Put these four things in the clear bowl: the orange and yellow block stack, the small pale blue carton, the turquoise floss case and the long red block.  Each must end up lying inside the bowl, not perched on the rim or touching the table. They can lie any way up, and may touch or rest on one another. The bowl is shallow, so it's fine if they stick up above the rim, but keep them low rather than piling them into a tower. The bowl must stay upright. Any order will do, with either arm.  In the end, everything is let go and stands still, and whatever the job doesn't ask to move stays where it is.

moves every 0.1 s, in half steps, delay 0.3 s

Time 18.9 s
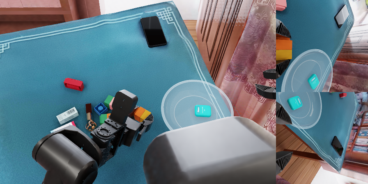C558 R593688378432551552561500579054e632668262 L507696356546559566582500443041e439682254

L565502527502516501490
L563508525500516500490
L564514523500518500490
L561518524502516501490
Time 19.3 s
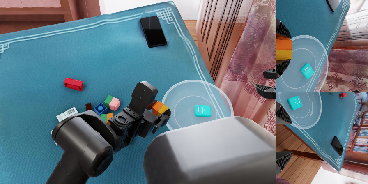C558 R593688378432551552561500579054e632668262 L521697361554559560575500434041e441679265

L552528521501512503490
L543532516500508500490
L528526510500506500490
L515528505
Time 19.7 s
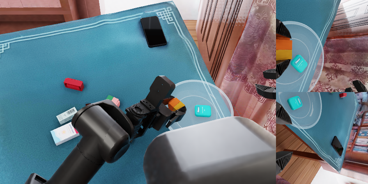C558 R593688378432551552561500579054e632668262 L535702365560559554567500425041e444677273

L507526505
L504526501
L502522501
L502516501e492494504
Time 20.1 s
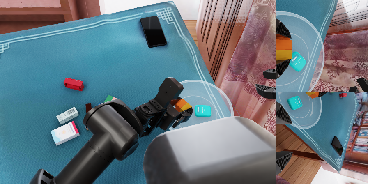C558 R593688378432551552561500579054e632668262 L538707367561559553565500424041e446677274

L500514500e490494505
L497512503
L497512501
L497512501
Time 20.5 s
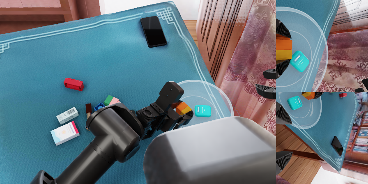C558 R593688378432551552561500579054e632668262 L539711367562559552565500424041e446677274

L498512499
L498508499
hold
hold
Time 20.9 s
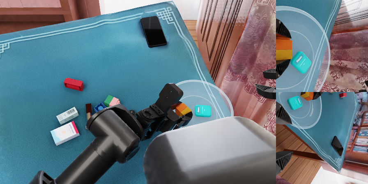C558 R593688378432551552561500579054e632668262 L538713367562559553565500424041e445677274

hold
L497498501500500500517
L499496502500500500517
L499496502500500500513
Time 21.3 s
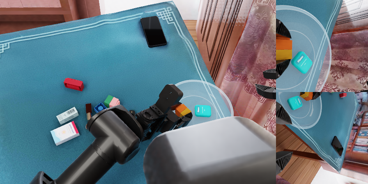C558 R593688378432551552561500579054e632668262 L538713367562559552565500424042e445677274

L499496502500500500505
hold
hold
hold
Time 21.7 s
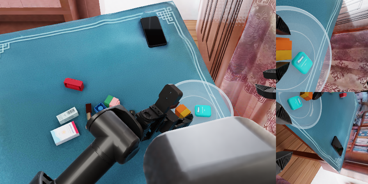C558 R593688378432551552561500579054e632668262 L538713367561559552565500424056e445677274

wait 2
L498476495
L491456490
L474442495
L462442493499500502500
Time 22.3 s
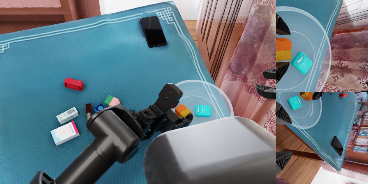C558 R593688378432551552561500579054e632668262 L538710366562559552565499424056e444676274

L448452496498500506485
L439460499497500508485
L430474498495502509488
L430478500495502509495
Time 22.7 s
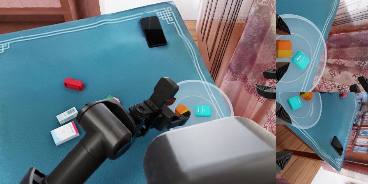C558 R593688378432551552561500579054e632668262 L530700364561562550564499423049e439673275

L427484502495502509500
L428486500495502509500
L425492501494502511500
L427494502494502511500
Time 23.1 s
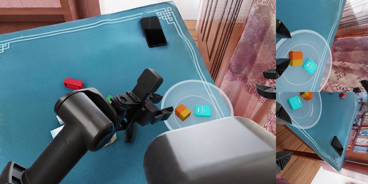C558 R593688378432551552561500579054e632668262 L518697363559567546562499422041e432668276

L425498503494502511500
L423502502494502511500
L425502503494502511500
L425502503494502511500
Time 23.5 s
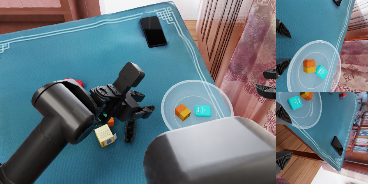C558 R593688378432551552561500579054e632668262 L503695362555573541561499420041e423660276

L424502505494502511500
L422502504494502511500
L423502502494502511500
L425502503494500511500
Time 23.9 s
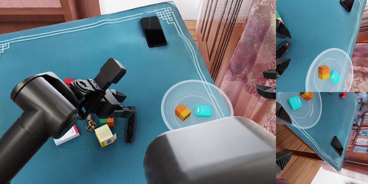C558 R593688378432551552561500579054e632668262 L489696362551578536559499419041e416652274

L425502503494502511500
L423502502494502511500
L421504501494500511500
L423504502494502511500
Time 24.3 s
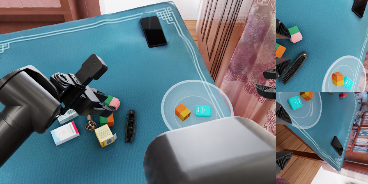C558 R593688378432551552561500579054e632668262 L474696361546583531556499417041e410644273

L423506502494502511500
L423506502496502511500
L427508502496502511500
L434510502495500509500
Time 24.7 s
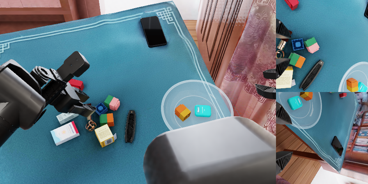C558 R593688378432551552561500579054e632668262 L457696361540588525555499416041e406637270

L453508502496500505500
L461510501
L466514501499500504500
L466516501
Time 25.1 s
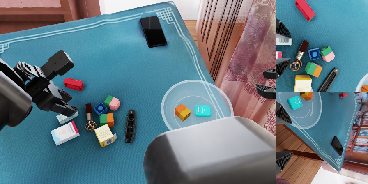C558 R593688378432551552561500579054e632668262 L447697362536590522554499416041e404634269

L477512500
L478510501
L487512500
L494516500
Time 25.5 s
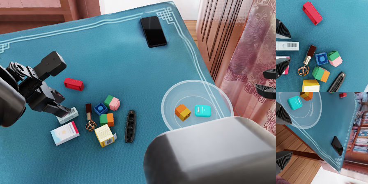C558 R593688378432551552561500579054e632668262 L442699362535591522553500415041e404634268

L497518501
L497518501
L498516499
L497510501
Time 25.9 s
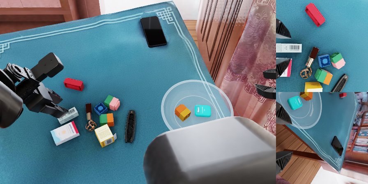C558 R593688378432551552561500579054e632668262 L441702362535591522554500416041e404634268

L497506501
L497504501
L496504501
L496504501
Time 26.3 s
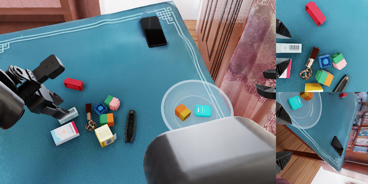C558 R593688378432551552561500579054e632668262 L441703362535591522554500416041e404635268

L496504499
L498504499
L498504499
L498504499
L498504499
L498504499
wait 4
L500516500
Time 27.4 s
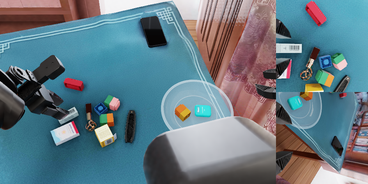C558 R593688378432551552561500579054e632668262 L441704362535591522554500416041e404636268

L502530501499500502500
L501526498
L504520499
L501518503
L504520501
L502516501
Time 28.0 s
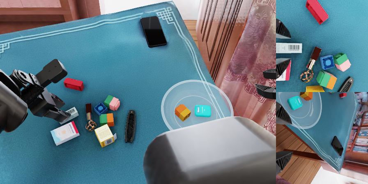C558 R593688378432551552561500579054e632668262 L441708362534591522554500416041e405637269

L502512501
L501510503
L501512503
L502514501
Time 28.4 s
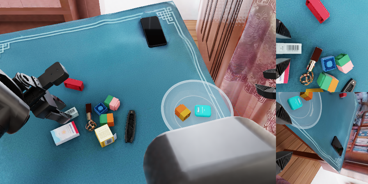C558 R593688378432551552561500579054e632668262 L441712362534591522554500416041e405638269

L502512501
L502506501500500500472
L500502500500500500472
L500500500500500500479
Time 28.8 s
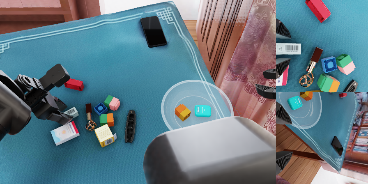C558 R593688378432551552561500579054e632668262 L442714363534591522554500416038e406639269

L500500500500500500491
L500500500500500500491
L500500500500500500491
hold
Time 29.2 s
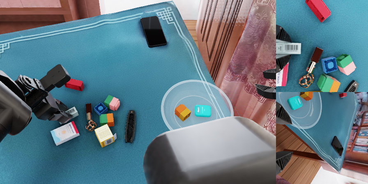C558 R593688378432551552561500579054e632668262 L442714362534592522554500416023e406638269

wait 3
L500478500
L500454500
L514436503
L526434503
L547446500503504497490
L560458498503506497490
L570472495501506496490
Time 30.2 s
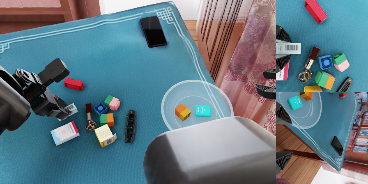C558 R593688378432551552561500579054e632668262 L445703362534592522554500416023e405636270

L571476498503508497490
L570482495503508497490
L572486496502506494490e519522519
L574492495502506494490e522526521
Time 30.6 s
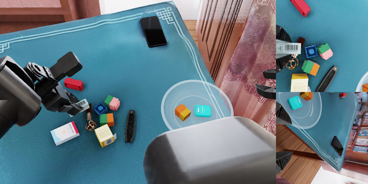C558 R593688378432551552561500579054e632668262 L456698362536591522550500414023e407636273

L575494493502508494490
L573496492501508496490
L572496494501506496490
L575496493502506494490
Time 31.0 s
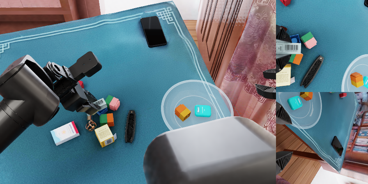C558 R593688378432551552561500579054e632668262 L471697361540589521546500411023e410640277

L572498494502506494490
L571498491499508496490
L571498491499508496490
L570498493501506496490
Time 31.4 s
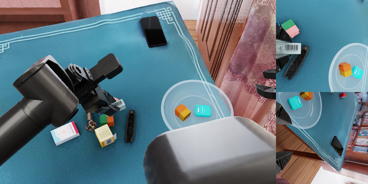C558 R593688378432551552561500579054e632668262 L485696360543588521543501410023e416643282

L573498492501506496490
L573496492502506494490
L573498492502506494490
L571500491499508496490
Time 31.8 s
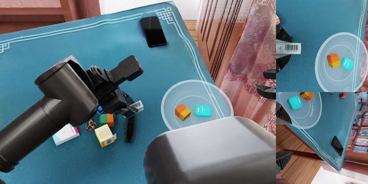C558 R593688378432551552561500579054e632668262 L499696359546587520539501408023e422647287

L571498491499508496490
L568500495501506496490
L570500495501506496490
L568504495501506496490
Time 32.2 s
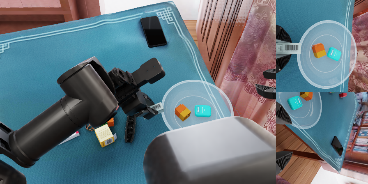C558 R593688378432551552561500579054e632668262 L516696357550584518533500406023e431651292

L568504495501506496490
L568506493499506496490
L570506493499506496490e539498520
L568512495e538496520
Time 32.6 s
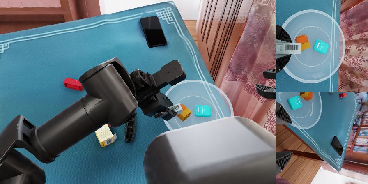C558 R593688378432551552561500579054e632668262 L530696356554583517529501404023e440653296

L565512496501506498490
L561520494501506496490
L550524497
L536522494
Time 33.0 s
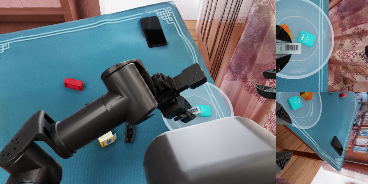C558 R593688378432551552561500579054e632668262 L543698355556581515526500403023e447654299

L522522497
L511528500e501498503
L507528498e499494504
L504522501
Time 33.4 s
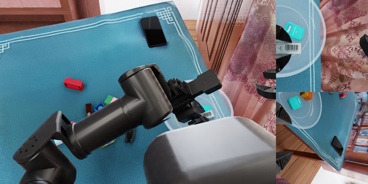C558 R593688378432551552561500579054e632668262 L551703355557581516525501403023e453655300

L504514501
L503512499
L502512501
L499514502
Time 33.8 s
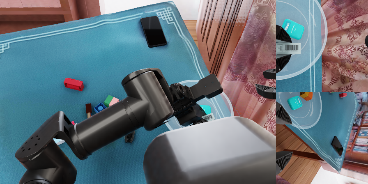C558 R593688378432551552561500579054e632668262 L552707354557581515525501403023e453656300

L497514501
L498512499
L498508499e494492504
Le496490505
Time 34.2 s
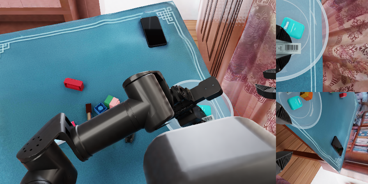C558 R593688378432551552561500579054e632668262 L553710354557581515525501403023e453656299

L496500505
hold
hold
L500496500500502500516
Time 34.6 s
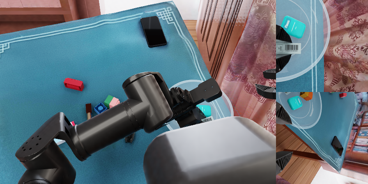C558 R593688378432551552561500579054e632668262 L552711354557581515525501403023e453656300

L500496500500502500516
L499498502500500500512
L499500502498500499505
hold
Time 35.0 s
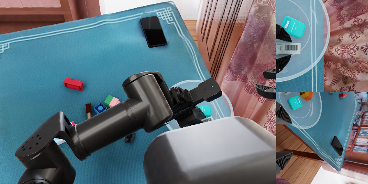C558 R593688378432551552561500579054e632668262 L553710354557581515524501403033e453655300

hold
hold
hold
L497476497
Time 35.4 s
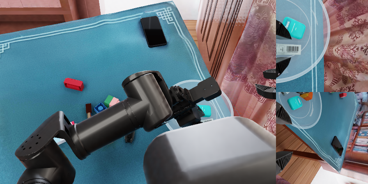C558 R593688378432551552561500579054e632668262 L552711355557581515525500403037e452655300

L492454497
L475444506503496499514
L457450512502492501514
L446464519502480501510
L445470523502470501500
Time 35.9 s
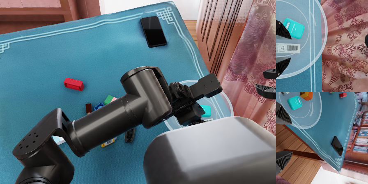C558 R593688378432551552561500579054e632668262 L550704354557581515525500403040e451654300

L445484516498464499500e493528478
L452486517499462497500e504534476
L449492518498462499500
L457494514499462497500
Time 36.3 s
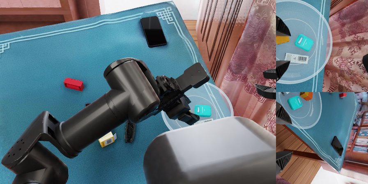C558 R593688378432551552561500579054e632668262 L537697359551581528547501412050e449657297

L455494518499462497500
L446500519498462499500e497516484
L446502521498462499500
L448504520498460499500
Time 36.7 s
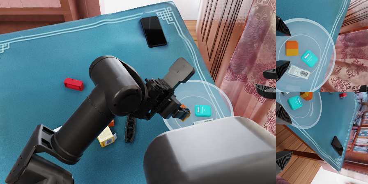C558 R593688378432551552561500579054e632668262 L528695363542581542570501428050e450663293

L454504515496462499500
L455506514496462499500e473504486
L451504519498462499500e455494488
L443504518501464504500
